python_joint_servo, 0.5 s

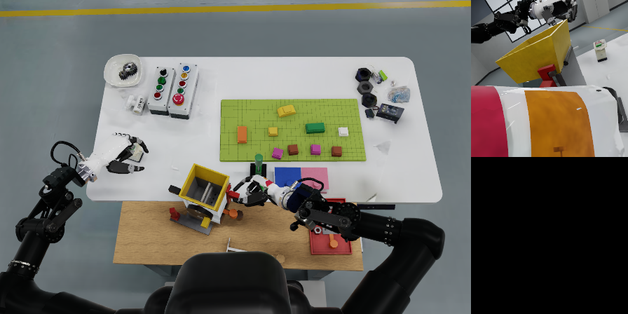R joints 68 -37 3 108 -13 -21 -22, 360 -5 183, -1 100 -8, 90 -3 -44, 34, tips -71 110 181, -80 172 201, -69 120 145, -87 120 134, -108 124 127. L joints -32 59 -51 -82 79 -15 -18, 446 256 227, -10 -84 -53, 99 -15 4, 44, tips -1 135 172, 3 201 183, 17 144 132, 32 153 122, 53 161 116. Camera 19 -29 1207, 41 2 -91, 2 -100 -2
right.servo_j([1.187, -0.654, 0.061, 1.894, -0.222, -0.374, -0.383])
right.gripper.move(0.034)
right.move_thumb(-0.071, 0.110, 0.181)
right.move_index(-0.080, 0.172, 0.201)
right.move_middle(-0.069, 0.120, 0.145)
right.move_ring(-0.087, 0.120, 0.134)
right.move_little(-0.108, 0.124, 0.127)
left.servo_j([-0.552, 1.024, -0.883, -1.428, 1.378, -0.254, -0.315])
left.gripper.move(0.044)
left.move_thumb(-0.001, 0.135, 0.172)
left.move_index(0.003, 0.201, 0.183)
left.move_middle(0.017, 0.144, 0.132)
left.move_ring(0.032, 0.153, 0.122)
left.move_little(0.053, 0.161, 0.116)

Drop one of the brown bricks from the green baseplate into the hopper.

right.servo_j([1.189, -0.654, 0.058, 1.894, -0.220, -0.374, -0.380])
right.gripper.move(0.040)
left.servo_j([-0.551, 1.031, -0.887, -1.439, 1.400, -0.225, -0.282])
left.gripper.move(0.050)
left.move_thumb(-0.001, 0.136, 0.172)
left.move_index(0.004, 0.201, 0.183)
